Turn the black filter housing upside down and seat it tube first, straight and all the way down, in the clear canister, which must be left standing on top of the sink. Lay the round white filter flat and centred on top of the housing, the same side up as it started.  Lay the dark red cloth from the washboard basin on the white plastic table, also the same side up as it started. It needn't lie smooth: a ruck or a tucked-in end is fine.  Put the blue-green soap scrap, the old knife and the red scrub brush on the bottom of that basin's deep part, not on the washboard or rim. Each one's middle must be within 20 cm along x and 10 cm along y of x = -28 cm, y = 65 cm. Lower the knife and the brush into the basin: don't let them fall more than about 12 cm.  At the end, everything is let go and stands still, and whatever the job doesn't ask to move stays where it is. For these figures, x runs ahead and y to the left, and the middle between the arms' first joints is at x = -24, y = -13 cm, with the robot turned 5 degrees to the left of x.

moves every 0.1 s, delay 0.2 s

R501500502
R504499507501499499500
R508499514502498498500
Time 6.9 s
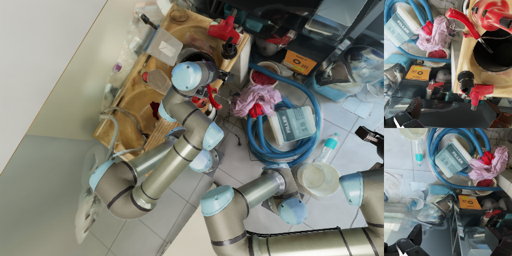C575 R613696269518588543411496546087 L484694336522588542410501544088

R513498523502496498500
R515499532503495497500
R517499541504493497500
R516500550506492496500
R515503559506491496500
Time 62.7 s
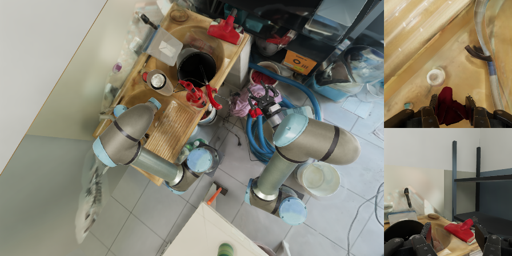C575 R522744336454500589589500546064 L343816307500600499403500474043

L519418434
L527425433
L533434435
L537444439501499500490
L539454444
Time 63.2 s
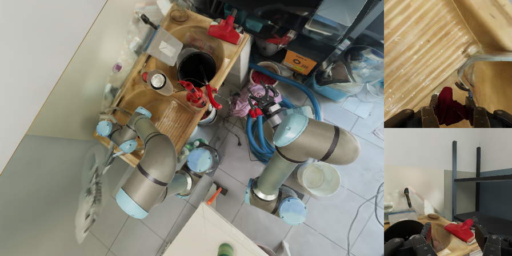C575 R522744336454500589589500546064 L349782281500600500404500473043

L538463452
L533472462
L526481472
L517489483
L508496492
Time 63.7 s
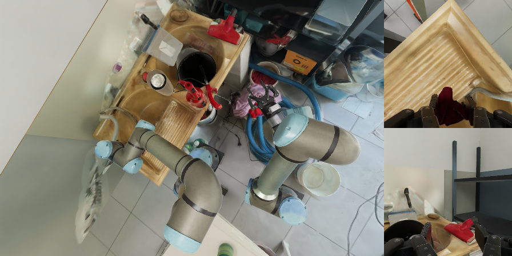C575 R522744336454500589589500546064 L366761255500600501404500473043

L502499499
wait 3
L499500498500498500490
L494500492500494500490
L488500483500489500490
L481500472500483500490
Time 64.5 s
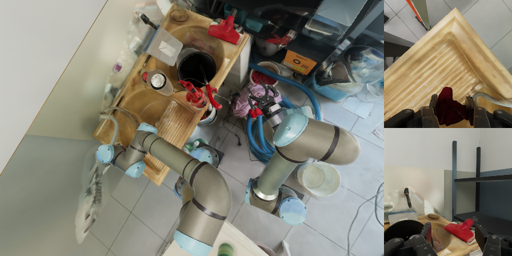C575 R522744336454500589589500546064 L369759251500600501404500471043

L477500461500477500490
L474501450500472500490
L474503439500468501490
L475506427500465500490
L479509415500462500490
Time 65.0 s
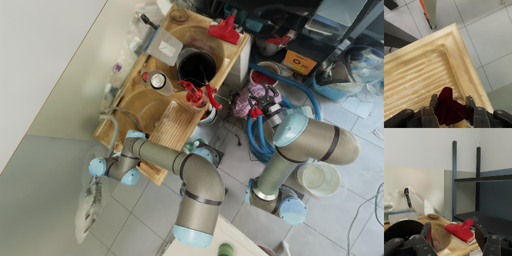C575 R522744336454500589589500546064 L361759238500600501416501446043

L485511404500459500490
L495514396500457500490
L505517389500456500490
L517520384500456500490
L530522382500456500490
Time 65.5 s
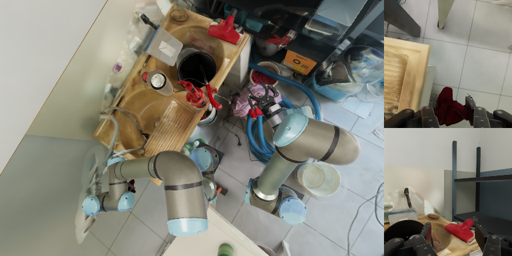C575 R522744336454500589589500546064 L353765194500600501469500405043

L542524384500456500490
L554526389500457500490
L563528397500459500490
L570528406500462499490
L573527418500466499490
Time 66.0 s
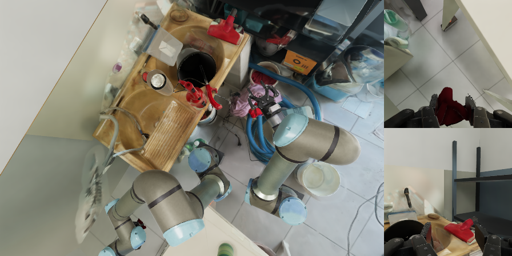C575 R522744336454500589589500546064 L370775142499600500537501407042

L572525430500470500490
L567522443500474500490
L557519456500478500490
L543514469500484500490
L527509482499490500490
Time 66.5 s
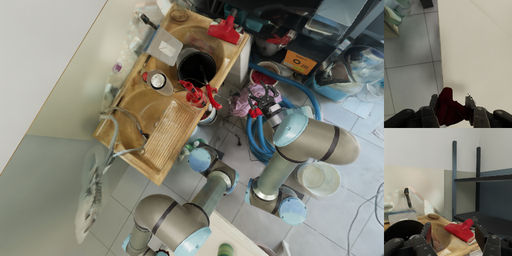C575 R522744336454500589589500546064 L401787108500600501577500436042

L512503492500496500490
L503501498
hold
hold
hold
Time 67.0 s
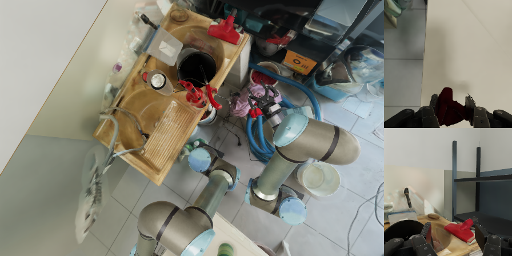C575 R522744336454500589589500546064 L410790102500600500584500446042

hold
L502506503
L508521511
L516541524
L524556536
L529561546
L533558551
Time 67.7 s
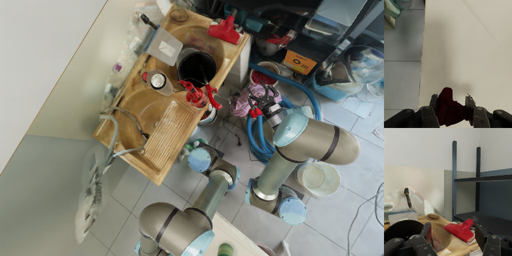C575 R522744336454500589589500546064 L414799107500600500584500446042

L532549551
L527537544
L518522530
L509509514
L503502504
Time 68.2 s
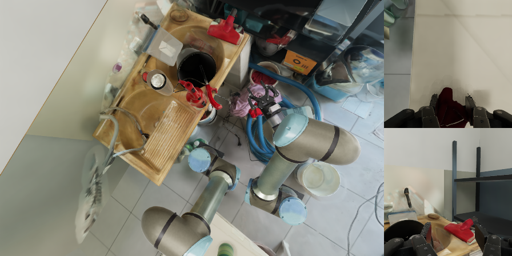C575 R522744336454500589589500546064 L427822128500600500584500446042

hold
hold
hold
L500500500500500500518
L500500500500500500518
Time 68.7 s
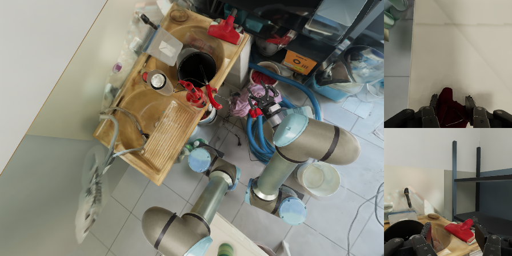C575 R522744336454500589589500546064 L429823130500600500584500446042

L500500500500500500518
L500500500500500500514
hold
hold
hold
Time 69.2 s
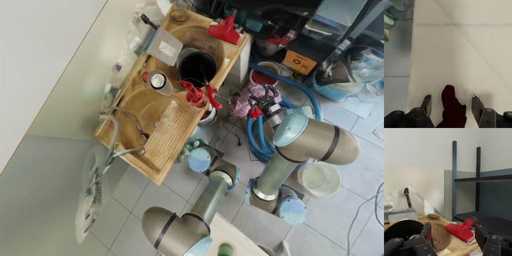C575 R522744336454500589589500546064 L429823130500600501584500446060

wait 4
L500494500500500500529
L500488500500500500529
L500483500500500500528
L500483499499500500515
L500482499
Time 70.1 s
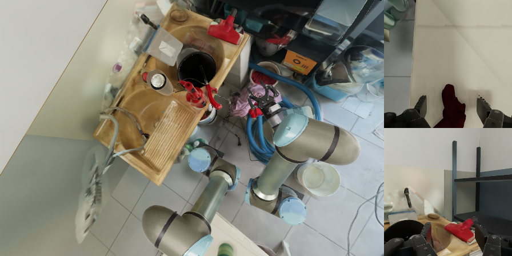C575 R522744336454500589589500546064 L429821130500600501584500446080

L500484499
L499490500
L499496500
hold
hold
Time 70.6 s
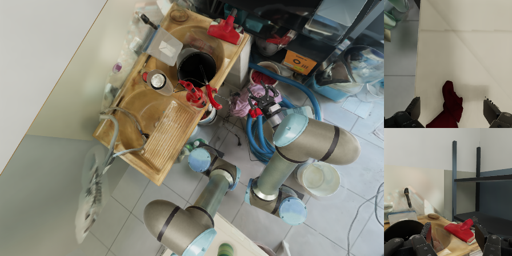C575 R522744336454500589589500546064 L429815130500600500584500446088

hold
L496498499
L486496500
L471493502
L454489505499500501500
L439486509498500502500
L425483516498500503500
L413480525498500504500
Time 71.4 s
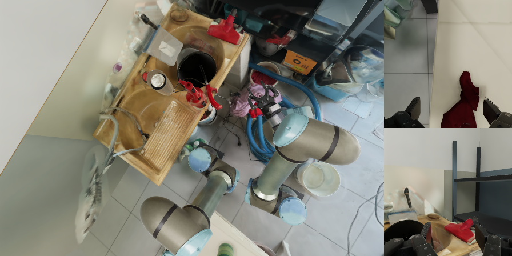C575 R522744336454500589589500546064 L417812132500600499584500446088

L404476535498500505500
L398473547499500505500
L394471561500500505500
L394469577501500506500
L398467592502500506500
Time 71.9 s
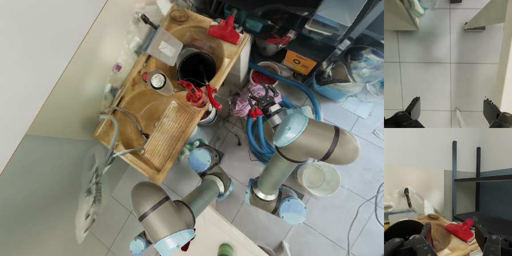C575 R522744336454500589589500546064 L381804144494600497584503446088

L405465606503500506500
L414464618504500506500
L426464629505500506500
L440463637506500505500
L455462642507500504500
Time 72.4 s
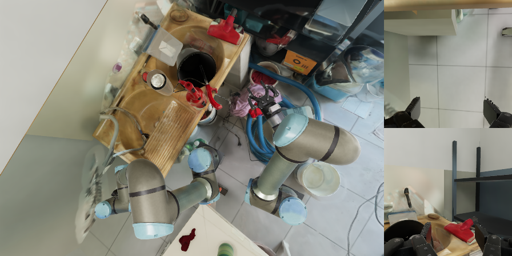C575 R522744336454500589589500546064 L332787193484599501583514446088

L472462643508501504500
L487464642509501503500
L501465637509501502500
L512466629508501500500
L522468618508501499500
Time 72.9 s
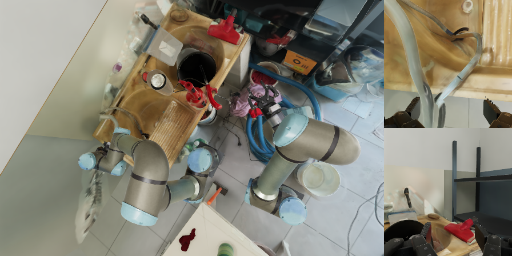C575 R522744336454500589589500546064 L317772251478597511582524448088

L528471605508501499500
L532475591507501499500
L532478575506501499500
L529482559504501498500
L522486542503500498500
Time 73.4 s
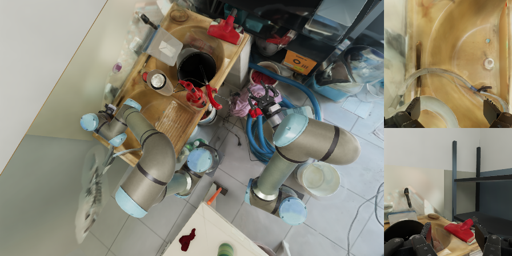C575 R522744336454500589589500546064 L328758307480595524581530450088

L514491526
L506496511
L502499503
hold
hold
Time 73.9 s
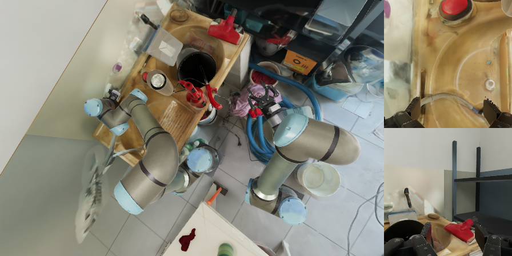C575 R522744336454500589589500546064 L336753321482594527582530451088

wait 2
L493506504500501501500
L478525515499502502500
L459552527498503504500
L447575534496503505500
L447587531496503505500
L456582524496503505500
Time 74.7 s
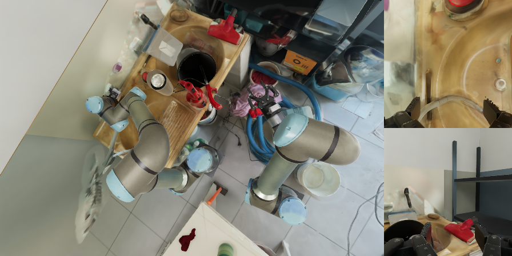C575 R522744336454500589589500546064 L327765328479594527579532449088

L472560514497502503500
L488529506
L497508502
hold
hold
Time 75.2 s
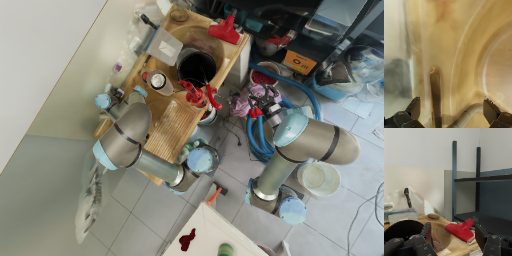C575 R522744336454500589589500546064 L312791336475594523576534445088

hold
L497512502500500501500
L492534507499500503500
L491542508498499504500
L495528506498500502500
L499508501
L501503499
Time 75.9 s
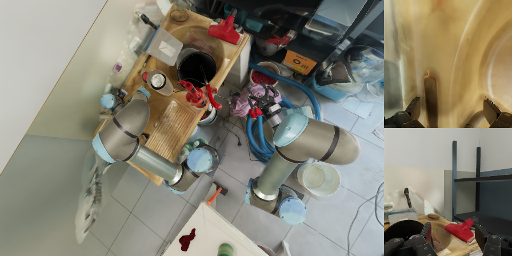C575 R522744336454500589589500546064 L310801338471593522575536445088

L501504499
L501504500
L501504499
L500504501
L501504500
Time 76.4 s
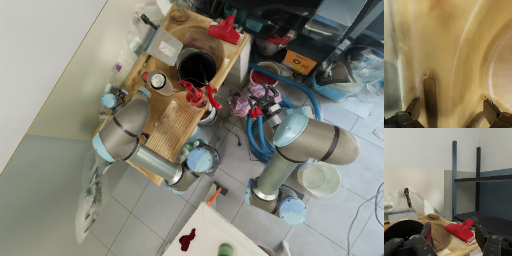C575 R522744336454500589589500546064 L310802338471593521575536444088

L500503501
L501504500
L500504501
L501504500
L499503501
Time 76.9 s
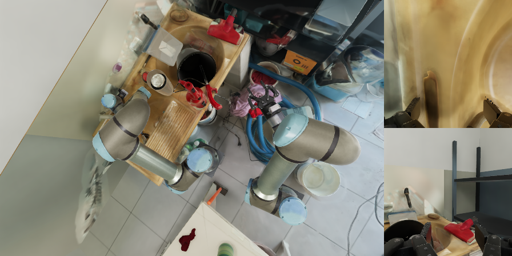C575 R522744336454500589589500546064 L310802339471593521575536444088

L500504501
L500504501
L501504500
L499503502
L501504500
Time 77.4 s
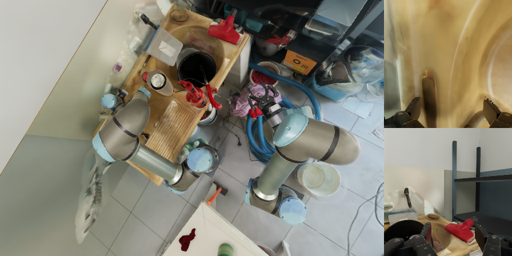C575 R522744336454500589589500546064 L310802338471593521575536444088

L500504501
L502504499
L500504501
L501503499
L500504501
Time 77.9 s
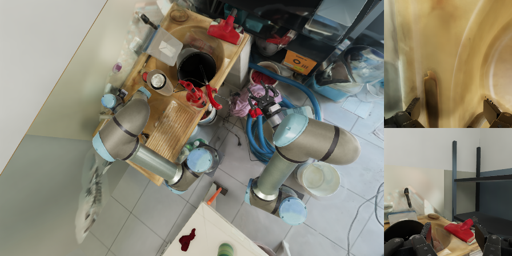C575 R522744336454500589589500546064 L310802338471593522575536444088

L500504501
L501504500
L499504502
L502504499
L500503501
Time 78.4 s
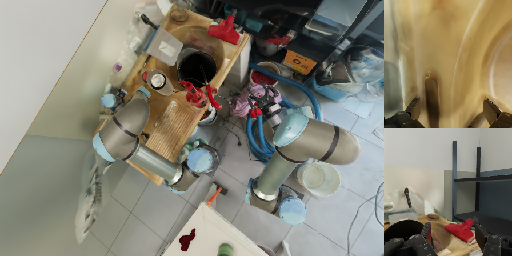C575 R522744336454500589589500546064 L309802339471593522575536444088

L502504499
L500504500
L501503500
L500503501
L501504500
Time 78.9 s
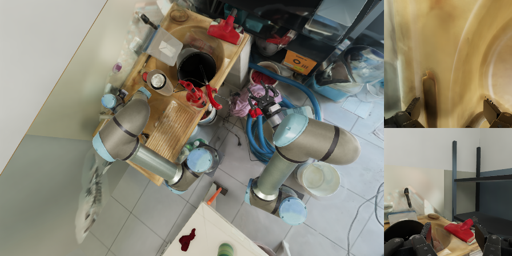C575 R522744336454500589589500546064 L310802338471593521575536444088

L499504501
L501503499
L501504500
L501504500
L501504500
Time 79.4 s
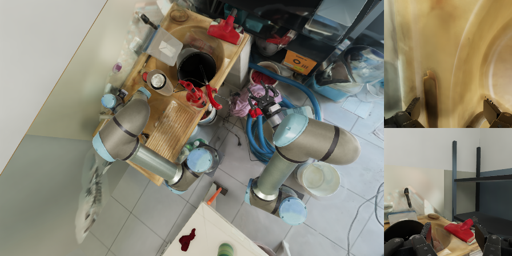C575 R522744336454500589589500546064 L310802338471593521575536444088

L500504501
L500504501
L499503502
L501504500
L500503501
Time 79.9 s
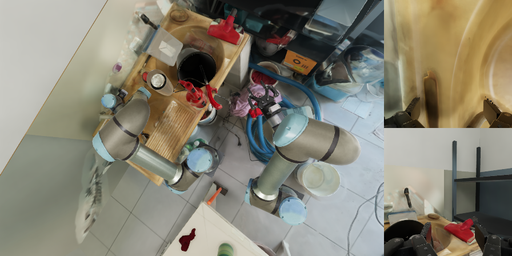C575 R522744336454500589589500546064 L310802338471593521575536444088

L502504499
L500504501
L501503500
L500505501
L500504501
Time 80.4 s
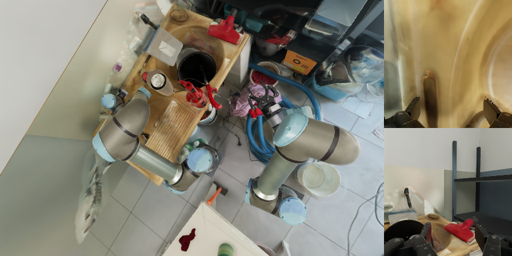C575 R522744336454500589589500546064 L310801338471593521575536444088

L501504500
L500504501
L502504499
L501505500
L500504501
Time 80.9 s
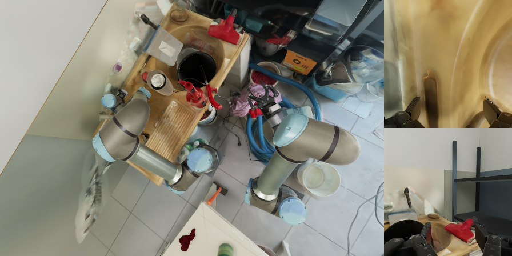C575 R522744336454500589589500546064 L310801338471593521575536444088

L501504500
L500504501
L501504500
L501504501
L501504500
L500504501
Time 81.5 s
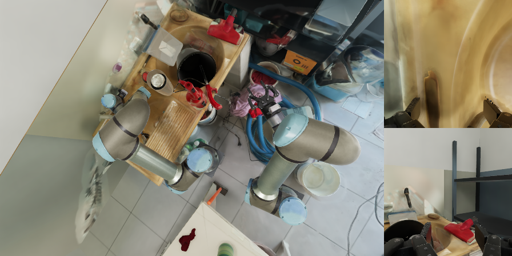C575 R522744336454500589589500546064 L310802339471593522575536444088

L502504499
L500503501
L502504499
L501504500
L501504500
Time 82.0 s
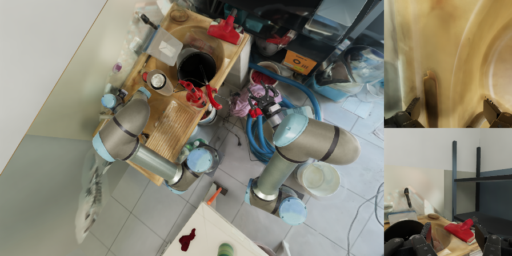C575 R522744336454500589589500546064 L310802338471593521575536444088

L500505502
L500504501
L501504500
L501504501501500501500
L500500500
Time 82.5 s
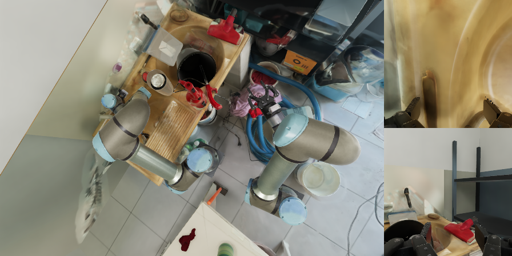C575 R522744336454500589589500546064 L310802338471593521575536444088

L500500500
hold
hold
hold
hold
